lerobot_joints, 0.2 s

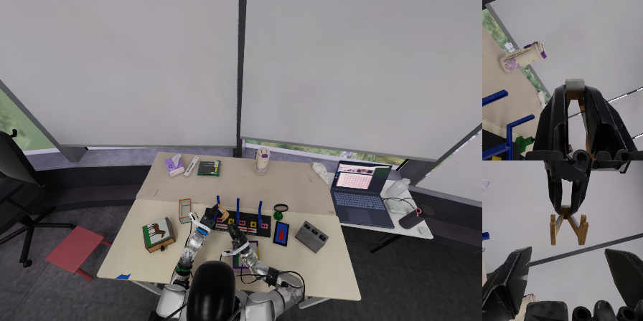R joints -37 -53 65 -30 -40 31 -31, 299 -10 200, 70 61 38, -27 -26 93, 65. L joints -24 10 -4 -30 -90 14 30, 361 62 241, 92 -35 18, -28 -26 92, 14. Camera -56 -62 1019, 67 3 -74, 8 -100 3
{"right_j1.pos": -37.0, "right_j2.pos": -53.3, "right_j3.pos": 64.8, "right_j4.pos": -30.4, "right_j5.pos": -40.2, "right_j6.pos": 30.5, "right_j7.pos": -31.5, "right_grip.pos": 80, "left_j1.pos": -23.7, "left_j2.pos": 10.4, "left_j3.pos": -3.8, "left_j4.pos": -29.7, "left_j5.pos": -90.1, "left_j6.pos": 13.7, "left_j7.pos": 29.7, "left_grip.pos": 18}

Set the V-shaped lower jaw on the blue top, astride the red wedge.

{"right_j1.pos": -42.8, "right_j2.pos": -49.9, "right_j3.pos": 63.9, "right_j4.pos": -25.8, "right_j5.pos": -37.5, "right_j6.pos": 28.7, "right_j7.pos": -28.8, "right_grip.pos": 69, "left_j1.pos": -23.7, "left_j2.pos": 10.4, "left_j3.pos": -3.8, "left_j4.pos": -29.7, "left_j5.pos": -90.1, "left_j6.pos": 13.7, "left_j7.pos": 29.7, "left_grip.pos": 0}
